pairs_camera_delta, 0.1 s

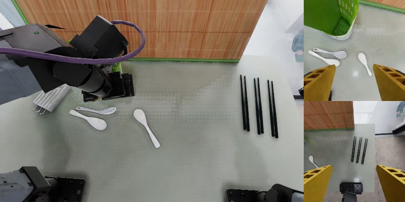R 365 -80 284, 3 -2 100, 100 6 -3, 93. L -110 -28 446, 10 13 99, 99 -13 -8, 79. Camera 543, -3 -43 -90

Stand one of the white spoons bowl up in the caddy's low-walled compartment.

R: position x=+0 y=+0 z=+0 | L: position x=+2 y=+26 z=+7 rotation rx=-8.2 ry=-9.1 rz=-6.7 grip=-1
